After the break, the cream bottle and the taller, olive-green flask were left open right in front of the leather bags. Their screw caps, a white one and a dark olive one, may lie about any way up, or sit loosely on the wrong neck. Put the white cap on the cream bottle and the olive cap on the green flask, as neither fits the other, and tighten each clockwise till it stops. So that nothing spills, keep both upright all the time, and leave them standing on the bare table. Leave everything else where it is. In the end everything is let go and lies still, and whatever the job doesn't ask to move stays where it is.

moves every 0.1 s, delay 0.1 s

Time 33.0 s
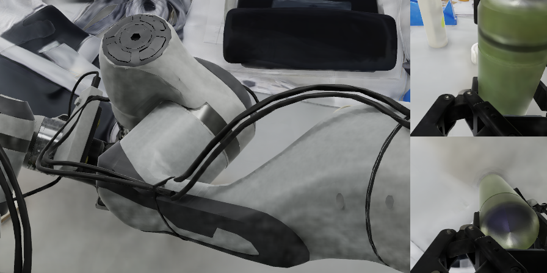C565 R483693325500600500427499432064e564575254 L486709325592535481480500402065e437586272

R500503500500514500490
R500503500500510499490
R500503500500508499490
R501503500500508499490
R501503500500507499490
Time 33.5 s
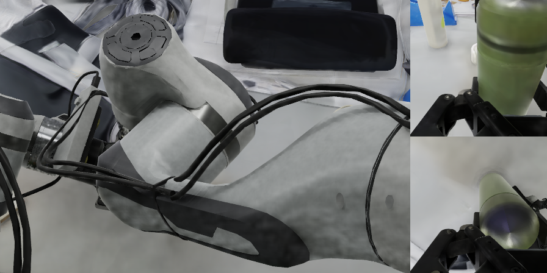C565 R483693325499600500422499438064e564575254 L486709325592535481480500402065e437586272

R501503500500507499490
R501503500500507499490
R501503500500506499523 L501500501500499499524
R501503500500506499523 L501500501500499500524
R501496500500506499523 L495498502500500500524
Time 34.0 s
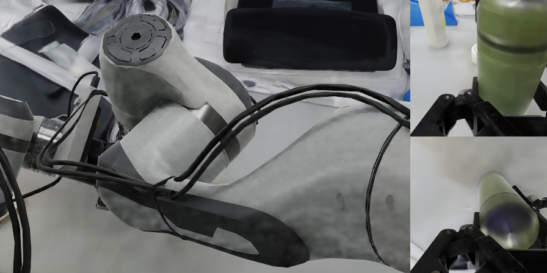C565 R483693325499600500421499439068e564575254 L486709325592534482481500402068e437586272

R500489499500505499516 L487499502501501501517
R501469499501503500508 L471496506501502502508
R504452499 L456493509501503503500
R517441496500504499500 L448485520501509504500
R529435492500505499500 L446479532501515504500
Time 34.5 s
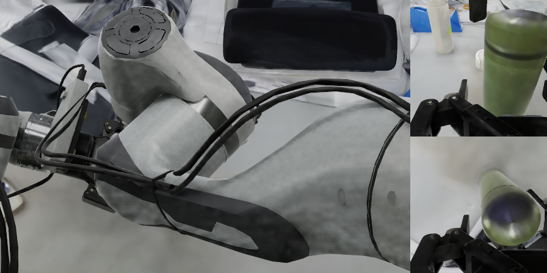C565 R483690327499600500419499442087e565575253 L481703327594531484483500402088e435585272

R545446489500506499500 L458475550501524505500
R556460487500507499500 L470477562500530506500
R564484484499508500500 L493491563499532506500
R568503482499508500500 L511507560499532506500
R568524481499507500500 L536528545498526506500
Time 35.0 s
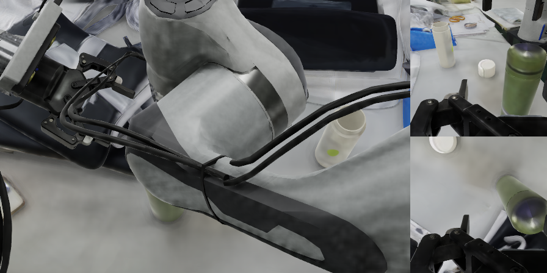C565 R498677327500600500414500450087e574572244 L472684345588531464461504408088e432590278

R565539482500507501500 L553541533498520506500
R561554483500506501500 L566549522499515505500
R559565485501505501500 L574549516499512505500
R554571487501504501500 L579548517501508505500
R550576489501503501500 L582548519501506505500
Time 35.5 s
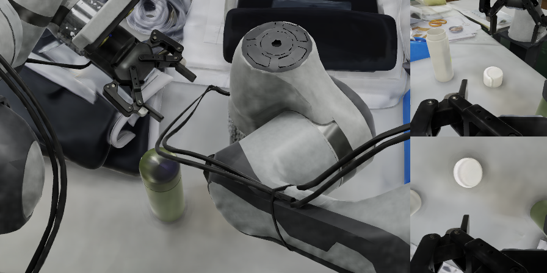C565 R522700323500600499408500461087e579572242 L499689353578530446443501418088e441605291

R540568492501502500500 L583548519502505504500
R532559495 L583549520502505504500
R520538498 L583550520502505504500
R512521501501498499500 L584551520502505504500
R505506503 L576550519502504503500
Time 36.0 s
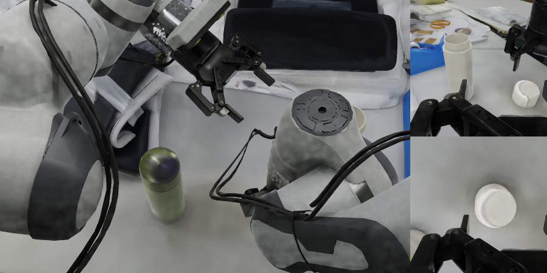C565 R534722320499600499406499466087e575573250 L528696356576531442439500421088e450616295

R503498504501497500500 L568549518502504503500
R502494503501497500500 L548544516503503503500
R502493503501497500500 L531540515503502503500
R502493503501497499500 L516535513503501503500
R502493503501497499500 L507531511503501503500
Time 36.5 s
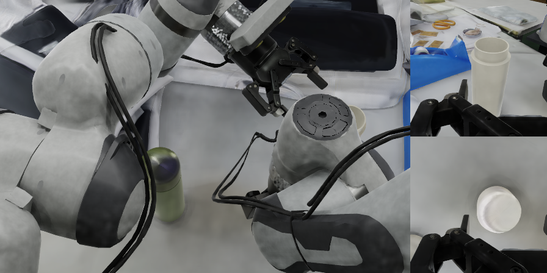C565 R534724320499600499406499466087e573573253 L550702359573531439437499423088e458631299

R502493503501497500500 L503529508503501503500
R501494502 L502528505503501502500
R501494500 L501528503502501502500
R500496498 L501529503502501502500
R500498497 L501527502502501502500
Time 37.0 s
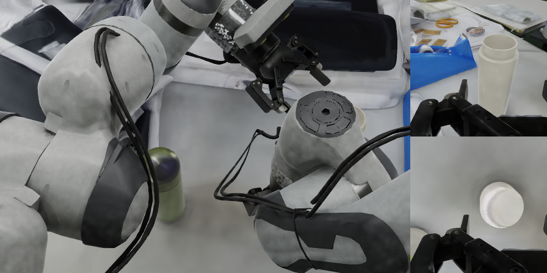C565 R535723322499600500407499464087e574573252 L551703361573532440437500422088e459635300

R500499496 L500522502502501502500
R501500495 L500515501502501502500
R501501496 L500507500503501502500
R501501497 L499502500502501502500
L499499499
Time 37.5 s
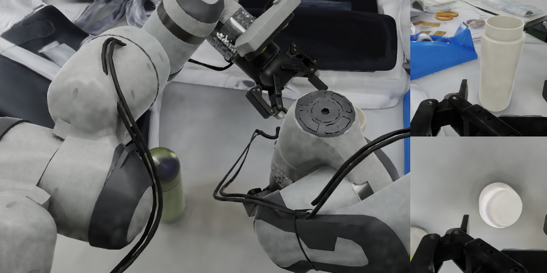C565 R535722321499600500407499463087e574573252 L551710361573533440437499423088e459640301

L498498499
L497499498
L498499498
L498499498
L499498498
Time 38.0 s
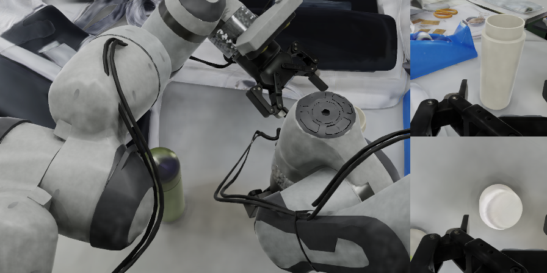C565 R535722321500600500407499463087e574573252 L551710362572534440436500423088e460640301

L499498497
L499498497
L499498497
L499499498
L499499498
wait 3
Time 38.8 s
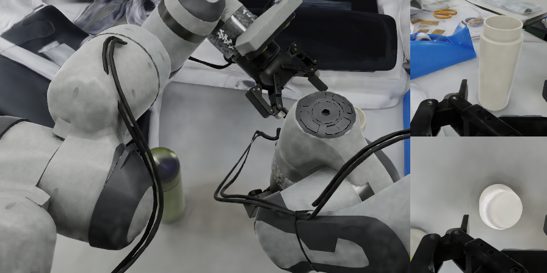C565 R535722321500600500407499463087e574573252 L551709361572534440436499423088e460639301

hold
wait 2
R499504500 L503502498
R499509501500501499500 L507503495
R499521501500502499500 L516507487
R499534502501503499500 L525510481
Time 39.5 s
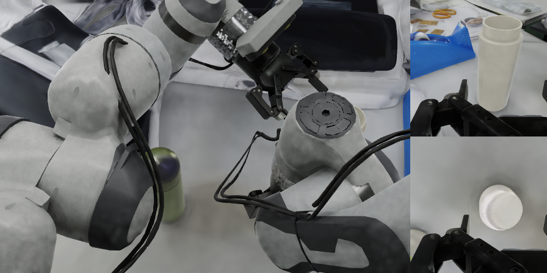C565 R535723320500600499407499463087e574573252 L551710360572534440436499423088e460638300

R498543504501503500500 L531512475
R498548505501503499500 L535512472
R497541505500503499500 L530508477
R497531507 L523504483500499497500
R495520509 L513499493500498497500
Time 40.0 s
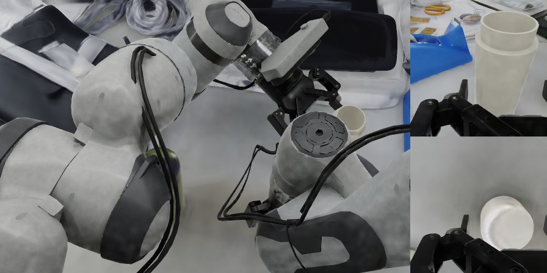C565 R536734319501600499406500466087e569576261 L561716351570536439435498424088e465636298

R495512510 L507496499499497496500
R495509509 L504495503499497497500
R496507508 L504494503499497496500
R496507507 L505494504499497496500
R496508507 L505495504499497496500
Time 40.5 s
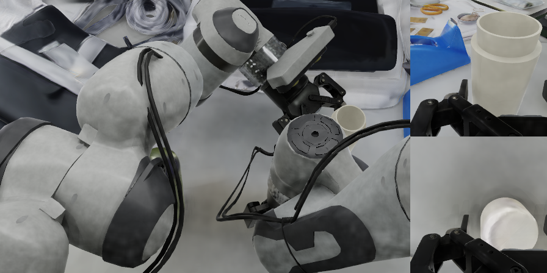C565 R536736320501600499406501467087e567577265 L563716349570537439434499424088e466635297

R497508506501501501460 L504495503499498497460
R498507504501501500460 L503497502499498498460
R499504502500500500460 L502498501499499499460
R500502501500500500460 L502499501499499499460
R500494501500500500460 L501500500500500500460
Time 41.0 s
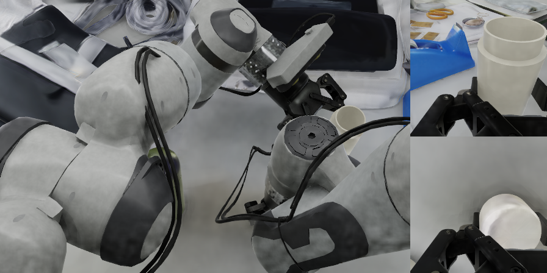C565 R535738321501600500405501467063e565578267 L564715350572534440436500423063e466635297

R500489501500500500460 L501500499500500500460
R501471502500497500460 L501501499500501500460
R502453503500494500460 L501501499500501500460
R506429503500486500490
R510411502500479500490
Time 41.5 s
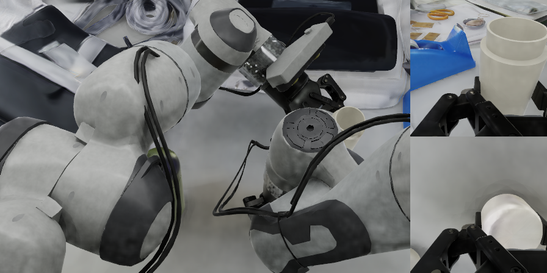C565 R534734323501600500406501465061e568577263 L564715350573534440436500423060e466635297

R516399504500472501490
R521395505500466501490
R527400509499458501490
R530408512499452501490
R536426520499444501490
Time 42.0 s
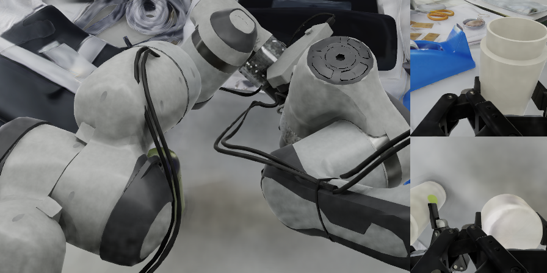C565 R538701330501600501426502433061e582571241 L564715349573534440436500423060e466635297

R539441527499439500490
R543464535498437500490
R544480540497436500490
R539500537497445499490
R533515535497453499490
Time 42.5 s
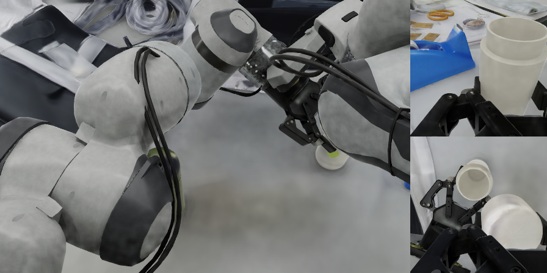C565 R555683344500600503488503401061e589572237 L564715349573534440436500423060e466635297

R519524524497467499490
R508527516498477500490
R498521509499486501490
R493513504499491502490
R491504501500494503490
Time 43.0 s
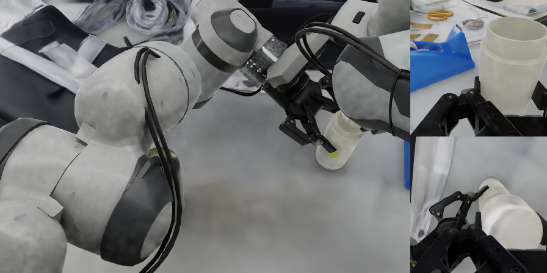C565 R564691351503600500521500402061e586572247 L564715349572534440436500423060e466635297

R491499500500496504490
R492496499500497504490
R493496499500497504490
R493496499500497504490
R493496498500497504490
R493497498500497504490
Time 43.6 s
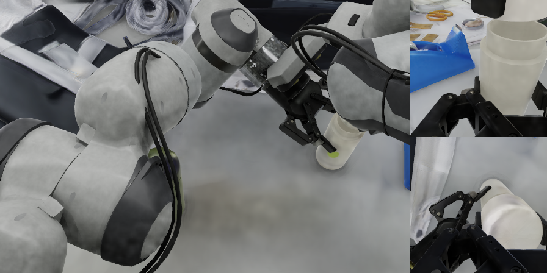C565 R563693352503600500523500403061e585572249 L564715349572534439436500423060e466636297

R495497498500498503490
R497497498
R498497498
R499498498
R500498498
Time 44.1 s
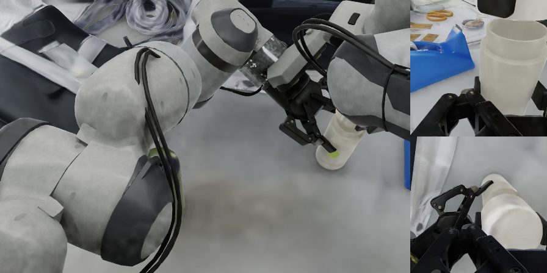C565 R562692352500600500525500403061e585572248 L564715349572534439436500423060e466636297

R500500497
R500500497
R500501497
R500501497
R500501497
R500501498
hold
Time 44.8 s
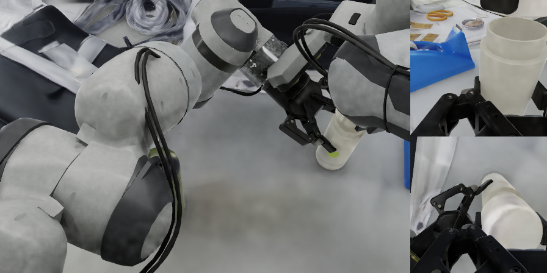C565 R562692352500600501525501403061e585572248 L564715349572534439436500423060e466636297

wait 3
R501503499
R501506498
R501509499
R501511500
R500512502
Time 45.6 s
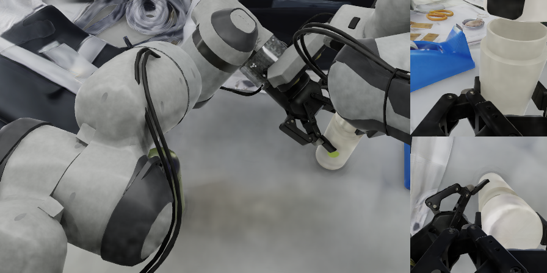C565 R562693350500600500525500403061e585572248 L564715349572534440436500423060e466636297

R500513504
R500515505
R501518506
R501520507
R501522507
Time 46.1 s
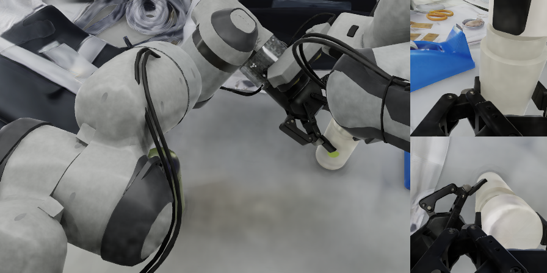C565 R562696350499600500525500403061e585572248 L564715349572534440436500423060e466636297

R502522506
R502523503
R501521501498505499490
R500517500498511499490
R501514500499523499490
